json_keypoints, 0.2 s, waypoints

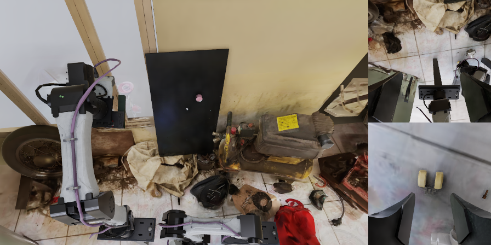R -23 -6 60, -27 39 -88, 89 44 -8, 53. L 271 270 778, 48 -1 -88, -2 -100 0, 87. Camera -116 13 1379, 56 1 -83, 3 -100 0
{"right": {"points": [9.1, -53.4, 165.4, -56.1, -22.3, 62.8, 9.4, 10.2, 57.2]}, "left": {"points": [213.6, 271.9, 883.4, 270.1, 216.8, 778.4, 272.1, 323.8, 777.9]}}

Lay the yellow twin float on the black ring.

{"right": {"points": [7.1, -50.3, 158.1, -69.4, -24.9, 56.5, 18.2, 19.2, 49.2]}, "left": {"points": [213.5, 271.9, 883.5, 269.9, 216.8, 778.4, 272.0, 323.7, 777.9]}}
